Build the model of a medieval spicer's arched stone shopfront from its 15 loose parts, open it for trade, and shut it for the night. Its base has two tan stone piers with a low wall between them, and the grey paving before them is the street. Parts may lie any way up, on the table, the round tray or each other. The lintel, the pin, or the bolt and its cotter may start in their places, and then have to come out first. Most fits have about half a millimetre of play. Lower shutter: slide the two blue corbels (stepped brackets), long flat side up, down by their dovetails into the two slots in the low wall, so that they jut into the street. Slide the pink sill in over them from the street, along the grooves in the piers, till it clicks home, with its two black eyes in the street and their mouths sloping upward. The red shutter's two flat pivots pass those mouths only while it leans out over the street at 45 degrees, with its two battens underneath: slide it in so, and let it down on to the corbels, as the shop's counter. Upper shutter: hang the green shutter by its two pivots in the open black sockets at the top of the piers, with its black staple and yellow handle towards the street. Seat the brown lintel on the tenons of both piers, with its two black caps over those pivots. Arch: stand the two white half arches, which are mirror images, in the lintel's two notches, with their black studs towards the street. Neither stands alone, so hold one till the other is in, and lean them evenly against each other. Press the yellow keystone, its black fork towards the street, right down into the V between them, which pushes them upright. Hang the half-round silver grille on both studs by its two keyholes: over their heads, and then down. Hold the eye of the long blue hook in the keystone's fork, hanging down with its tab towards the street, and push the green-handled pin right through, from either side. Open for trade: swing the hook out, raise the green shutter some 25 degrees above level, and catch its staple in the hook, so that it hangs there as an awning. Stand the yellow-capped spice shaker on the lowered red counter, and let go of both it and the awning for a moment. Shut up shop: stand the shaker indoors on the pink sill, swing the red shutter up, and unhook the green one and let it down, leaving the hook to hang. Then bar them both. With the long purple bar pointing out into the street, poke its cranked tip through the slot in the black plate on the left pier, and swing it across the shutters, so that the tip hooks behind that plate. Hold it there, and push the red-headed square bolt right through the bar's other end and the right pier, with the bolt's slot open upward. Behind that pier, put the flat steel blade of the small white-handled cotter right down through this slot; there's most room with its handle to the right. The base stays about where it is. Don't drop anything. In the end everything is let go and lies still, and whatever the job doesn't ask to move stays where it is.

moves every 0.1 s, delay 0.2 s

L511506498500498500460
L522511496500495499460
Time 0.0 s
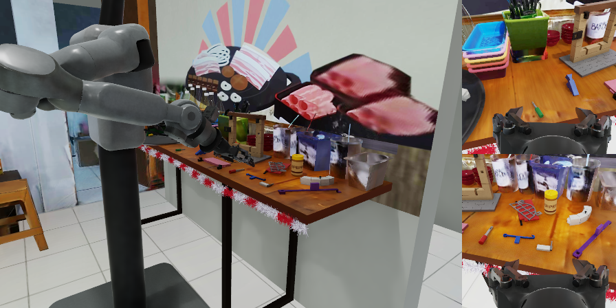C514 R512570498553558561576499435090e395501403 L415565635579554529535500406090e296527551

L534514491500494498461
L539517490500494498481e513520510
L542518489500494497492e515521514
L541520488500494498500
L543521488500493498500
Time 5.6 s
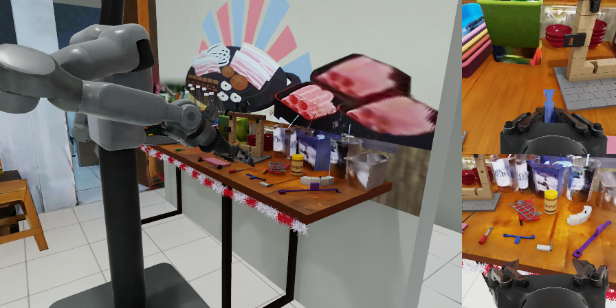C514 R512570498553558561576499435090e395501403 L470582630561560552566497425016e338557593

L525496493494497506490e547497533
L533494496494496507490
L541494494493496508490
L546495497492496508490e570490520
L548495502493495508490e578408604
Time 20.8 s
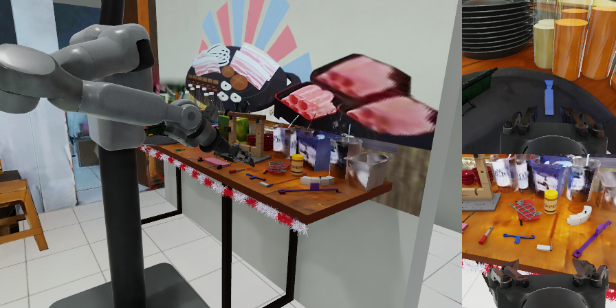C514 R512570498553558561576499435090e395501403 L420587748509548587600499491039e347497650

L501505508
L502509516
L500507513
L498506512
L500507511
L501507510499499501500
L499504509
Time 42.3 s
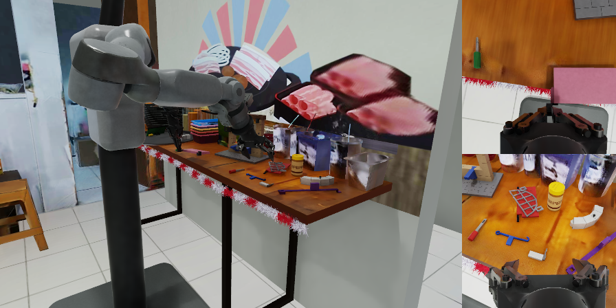C514 R529567510536576554586495450090e446496398 L435585610517599504570491430010e348485650

R493501555492489503500e586459535 L448485521494493500491
R481505559494490503500 L461481532495490500491
R476507559496492503500 L474478539496489500491
R471506559499493502500 L514483535501492499491
R472503558500494501500 L546491524504495499491
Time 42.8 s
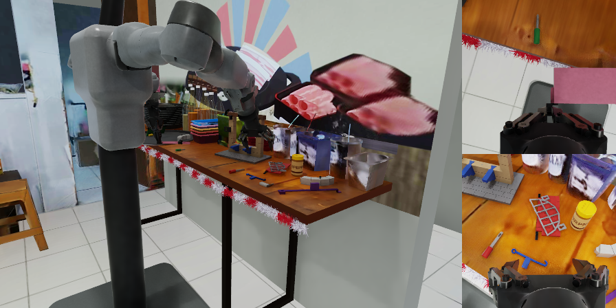C514 R527567532526582550592495461090e481482410 L413578621516599496579485440010e319482639

R469504556501495500500 L563496508505500499491
R467506556503496500500 L561500505506501500491
R465509555504497500500 L561503498505502500491e566517525
R465510554505498499500e534499559 L561504498506502499491e565521518
R465512554507500498500e530504561 L561506494505503499491
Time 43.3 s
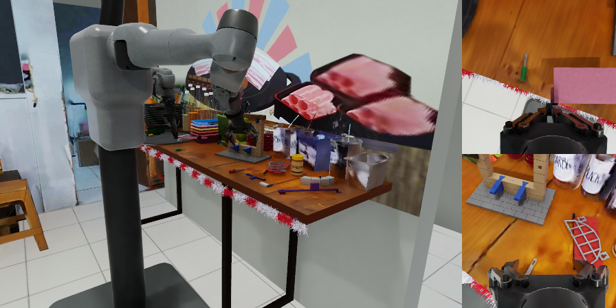C514 R513569562524580555594496465090e504482435 L439575629516599505581490443010e342484649

R467514552508501497500 L560506493505503500491
R469519548511502496500 L558507494506503500491
R474522544514504495500 L555507494506503499491
R482526529513506496500 L543507494504502500491
R490527518512507496500 L532507495503502501491
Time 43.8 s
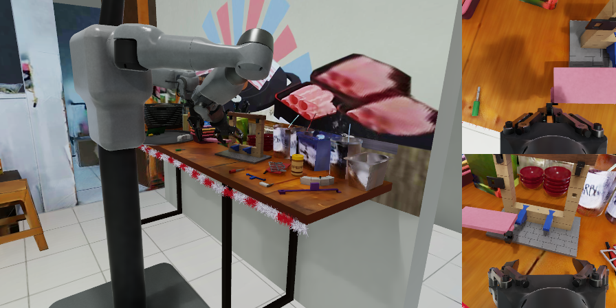C514 R503572585533567567591496459090e514488459 L467577625518598513578494438010e370490653

R498523509510506496500 L528506496503502500491
R499520504508505497500 L528506495503502500491
R500512501504503499500 L526506495503501500491
R498508499 L523506496503501500491
L517505498
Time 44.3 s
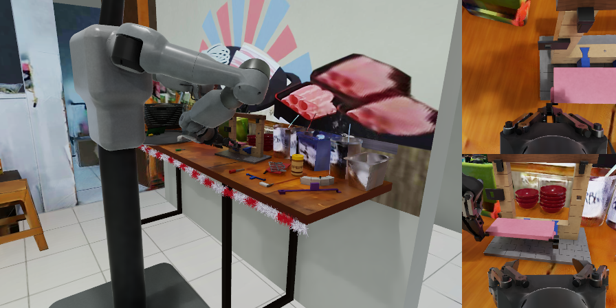C514 R502580593545549574586499449090e514503471 L484579622519597518575497434010e389492651

L514504498502501501491
L508503499
L502502499
L499501502
hold
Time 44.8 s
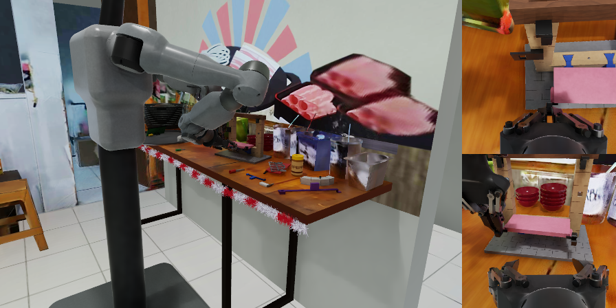C514 R501581593545549574586499449090e513504472 L491581621519596520574499433010e398493648

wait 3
L501503502
L503505504499500500491
L504505503
L503503503
L503501502
L502500503
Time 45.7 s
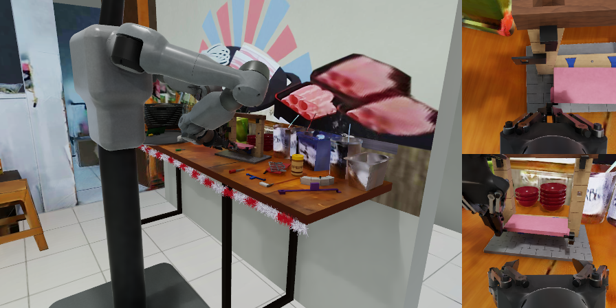C514 R501582593545550574586499448090e513504471 L492582623519596520574499433010e398493648

L503500504e503494500
L504500504e504494500
L503500504
hold
hold
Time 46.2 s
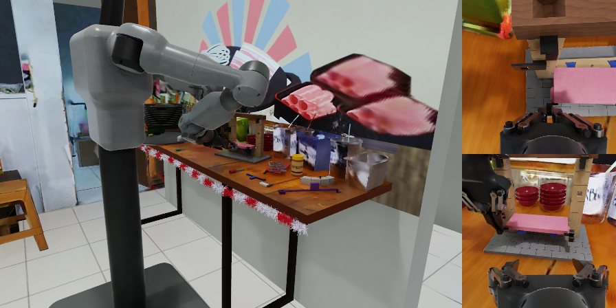C514 R501582593545550574586499448090e513504471 L493582624519596519574499433010e398492648

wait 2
L502500501500498501491
L504500502500496501491
L505500502500496500491
L504500502
hold
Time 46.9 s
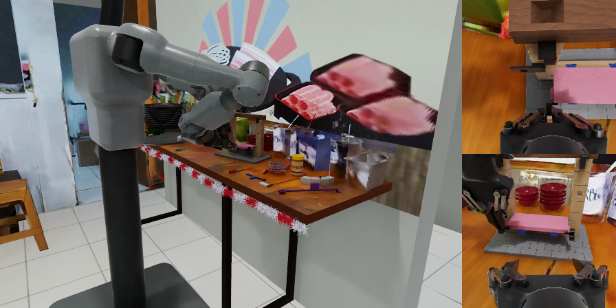C514 R501582593545550574586499448090e513504471 L494582625517596520576500435010e400492647

hold
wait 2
R506496491 L500500499500500500514
R512493481 L500500499500500500512
R520488472 L500500499500500500510
R523486468
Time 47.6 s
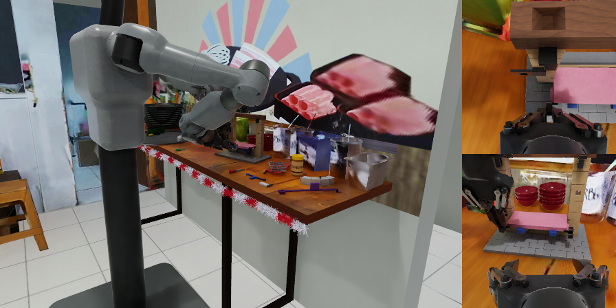C514 R502581591545550574586500449090e513503468 L495582626517596520577500436015e400492647

R523486469
R521487472
R516489478
R514491482
R507494490 L499493497
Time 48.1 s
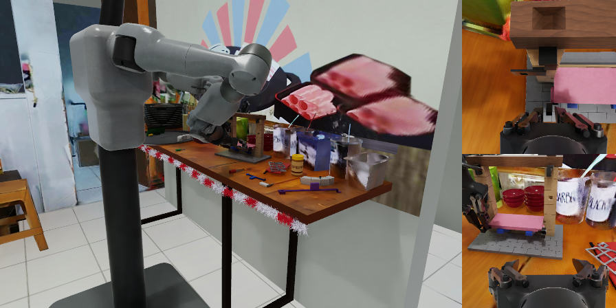C514 R512576577545550574586500449090e511495450 L495582626517596520577500436021e400492647

R504497496 L497486496
R500498501 L503479495503500497515
R499498501 L507477494506500494515
R500498501 L515481486512501490510
R500498501 L522485481516501487500
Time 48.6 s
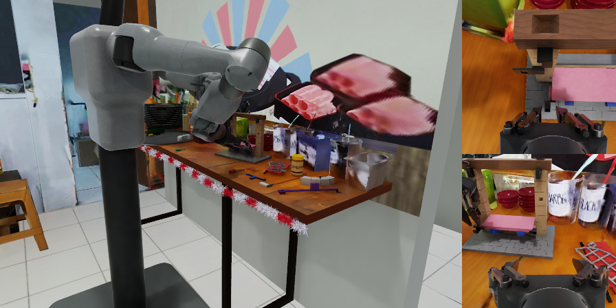C514 R514575574545550574586500448090e509492445 L495577624519595523578500437029e401491647

R500498501 L521500475516502487500
L520510478516501487500e532497483
L513519482513501491500e531496483
L511517488511502493500
L507514497507500495500
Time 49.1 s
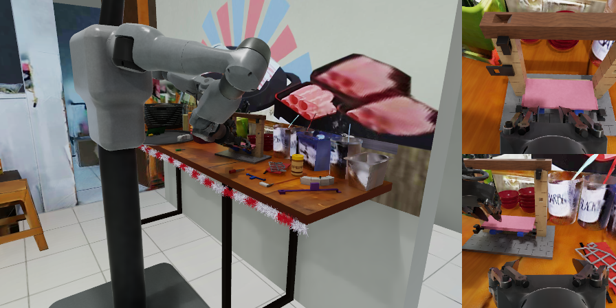C514 R514574574545550574586499448090e509492445 L506574615540579547578498437035e411490642

L503514497504500498500
L502507501e509493495
L500503501e506491497
L501498504
L500499503
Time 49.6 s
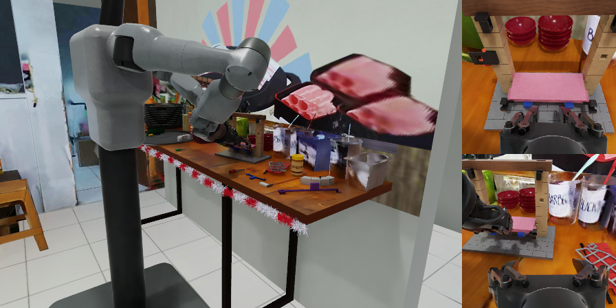C514 R514574574545550574586499448090e509492445 L509580612545572553577499436035e419491637

L500499503
L500499503
L500500502
L500500502
L500500502
L500500502
L500500502
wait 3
L503502505
L507504509
L507503510
L505503508e504492498
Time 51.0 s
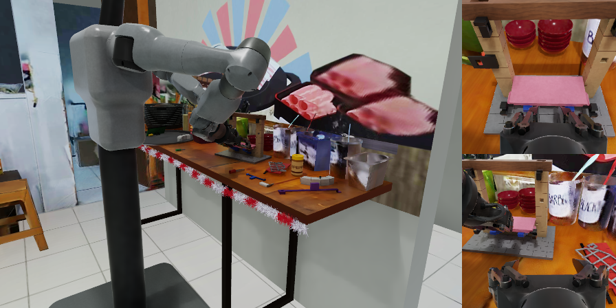C514 R514574574545550574586499448090e509492445 L510580614546571553577499436035e419489637

L505502507e504490498
L506499507
L505499505
L504500504
L504500504
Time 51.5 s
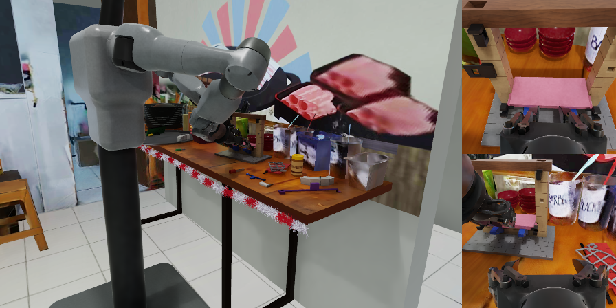C514 R514574574545550574586499448090e509492445 L513580618545571554577499436035e420487637

L504500504
L504500503e504493498
L502499502e504493498
L502498501
hold
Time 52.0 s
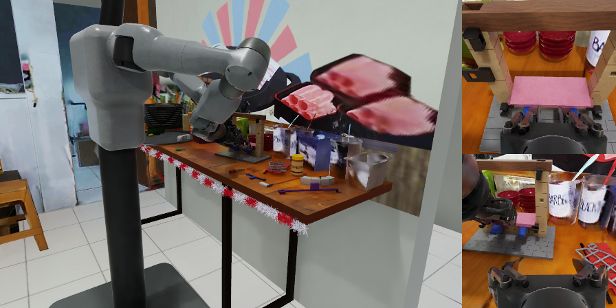C514 R514574574545550574586499448090e509492445 L515581620545571554577499436035e420486636

hold
hold
L502500501
L504500504
L504500505
L504500505
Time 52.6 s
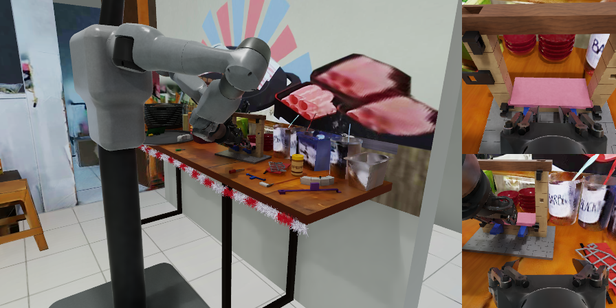C514 R514574574545550574586499448090e509492445 L516580620545571554577499436035e421485636

L504500505
L505500505
L504499503
L502499501
L502499501
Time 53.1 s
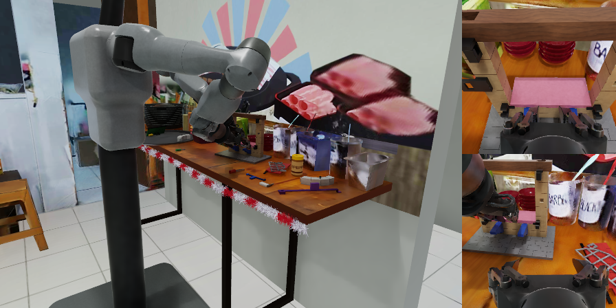C514 R514574574545550574586499448090e509492445 L517581623545571554577500436035e421485636

L502499501
L502499501
L502499501
L502499501
L502499501
L501499501
L501498501
L501498501
L501498501
L501498501
L501498501
R505501499498503504464 L497492497
R511502498496506509464 L493486492
R517499500496509512473 L485482486499504498491
R522498500495511513491 L477482482497507498491
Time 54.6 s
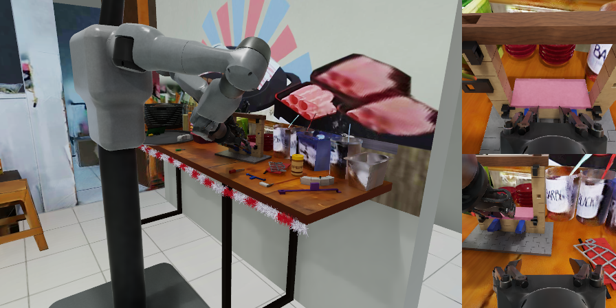C514 R515576573544556570583503445063e510491446 L517577623545571554577499437035e417484639

R524498501495513513500 L463482487494514495493
R525497502495514513500 L456483488491521491500
R525498502494514513500 L447487492490522492500
R526498502494515513500 L449487487490522492500
R527498502494517513500 L454486489492519492500e406503513
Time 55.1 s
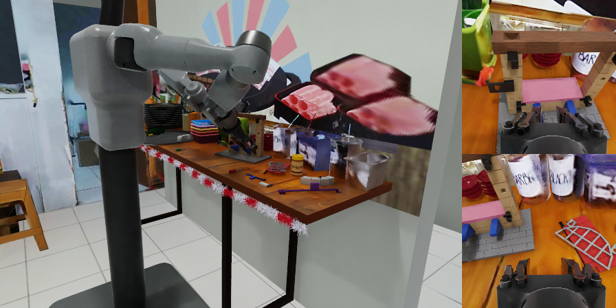C514 R524578571542573554567515428054e511488450 L504567619564568535560484422026e396478649

R528499501493519513500 L456489491492517493500e411507502
R529499502492520512500 L461490490492516492500
R529500503491520511500 L463490494493515492500
R527500503491520510500 L464492494494514493500
R527500503492520509500 L467491496494513493500
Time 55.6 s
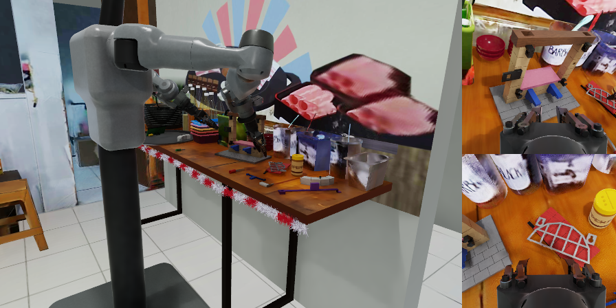C514 R536580568536589528535515408054e515487461 L484558615582557502526465410026e351478652

R524501503493518507500 L468491495494513493500
R521501502493516506500 L469491498494512493500
R515501502494513505500 L469492498494512492500
R513500503495510503500e499512524 L470492499494512492500
R507500503497505501500e499513513 L473493500495510493500
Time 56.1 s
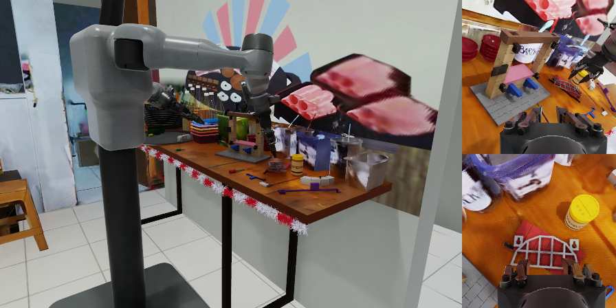C514 R547580566528596504502503400054e517487478 L467551612587543474496455411026e325480643

R500503504 L475494500495509493500
R498503501 L480496498496507495500
L483499500497505497500
L491499498498503498500
L497503499
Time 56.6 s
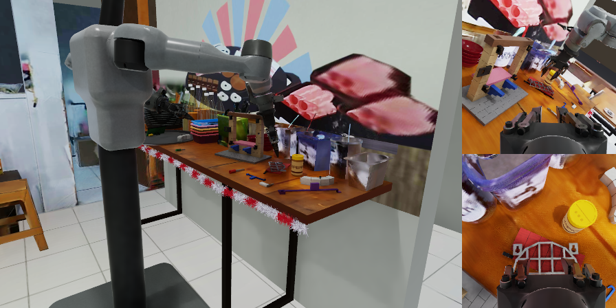C514 R550580567526596498496499400054e517490483 L454546611585528455473450418026e315482637

L499502497
L499502497
L499502497
L499502497
L499502496
L499502496
L499502497
L499502497
L499502497
L499502497
L499502497
L500501498
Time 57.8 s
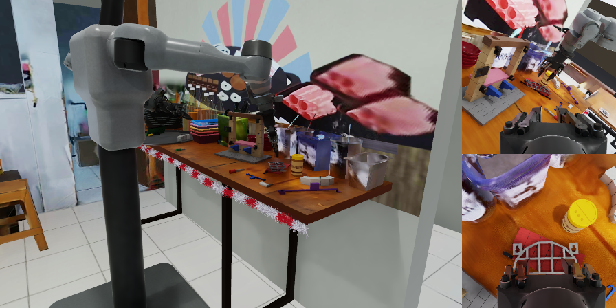C514 R550580567526597498496499400054e517490483 L454546612585527455472450418026e314482636

hold
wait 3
R502509500
R503518499501500501500
R501516497
R502514496
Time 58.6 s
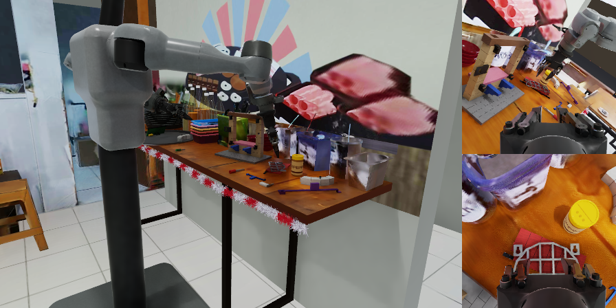C514 R550582568526597499496500400054e517491483 L454546611585527455472450418026e315482636

R503513497
R502514497e498514500
R501511498e498514500
R500509500
R500508500
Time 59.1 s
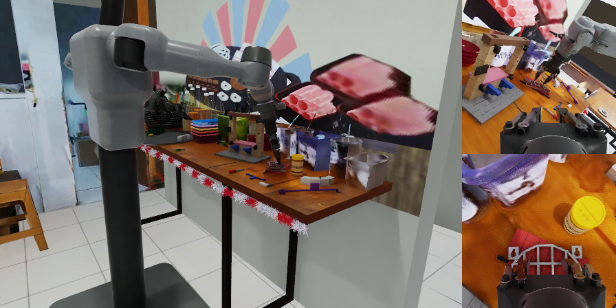C514 R552589566526597499496500400054e516495483 L454546611585527455472450418026e315482636

R501507500
R501506500
R501505499
R500505499e498508501
R500505499e498509501
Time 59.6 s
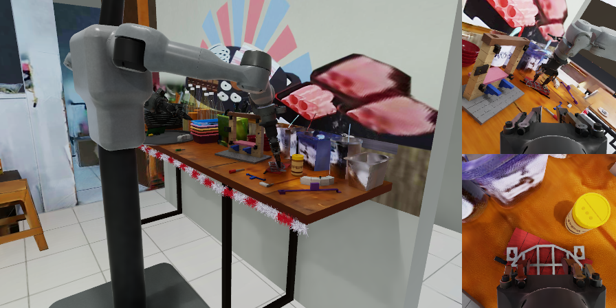C514 R552592566525597499496500400054e516497483 L454546611585527455472450418026e315482636

R499503500500500501462
R499502500500500501462
R499503499499500501472
R499502498499500501487
R499502498499500500487
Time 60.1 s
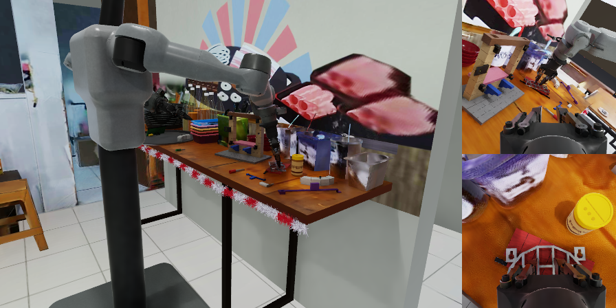C514 R552592567525597499496500400029e515499483 L454546611585527455472450418026e315482636

R499503498500500500487
R499503498
R499503498
R499502498
R499502498
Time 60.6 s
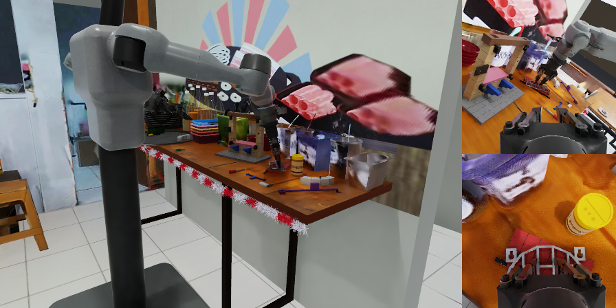C514 R553592567525597499496500400029e515499483 L454546611585527455472450418026e315482636

R499502498
R499502498
R499502498
R499502499
R499502499
R499502499
R499502499
R499502499
R499502499
R499494499
R499487499
R499475501
R501466504
R483474515501491499490
R465488524501483499490
R452499528501480499490
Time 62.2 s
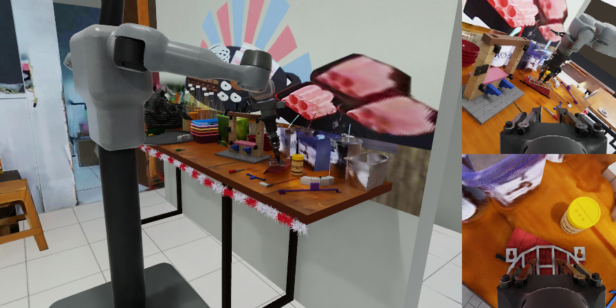C514 R550585566524597498498499400030e516496483 L454546611585527455472450418026e315482636

R450503528502480499490
R448505527501479499490
R449505527501479500490e500495516
R451504527501480500490e500493519
R457501524500482499490
